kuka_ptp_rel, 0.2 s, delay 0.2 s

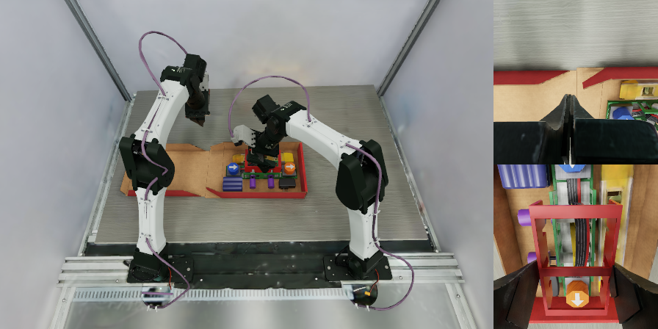R joints 35 118 104 -60 -19 -50, 342 -26 101, 1 41 -91, 100 -4 -1, 71. L joints -15 129 133 -71 -4 -11, 476 190 153, 38 -3 -93, -3 -100 1, 0. Camera -112 24 853, 50 1 -87, -1 -100 -2

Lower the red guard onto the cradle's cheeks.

R: PTP_REL {A1 0.11, A2 0.19, A3 -1.08, A4 1.11, A5 -0.10, A6 -0.42}
R: GRIP(29.3)
L: PTP_REL {A1 -0.06, A2 -0.26, A3 -0.71, A4 0.43, A5 -0.12, A6 -0.06}
